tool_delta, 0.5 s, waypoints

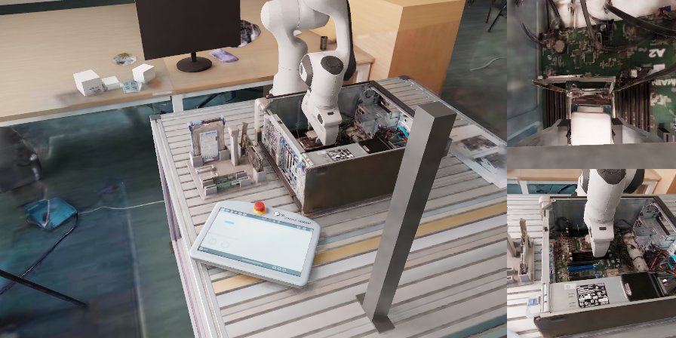R 211 749 1189, -7 98 20, 31 21 -93, 44. Camera 812, 0 60 80, 100 0 0

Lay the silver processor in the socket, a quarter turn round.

R501498514501501500498
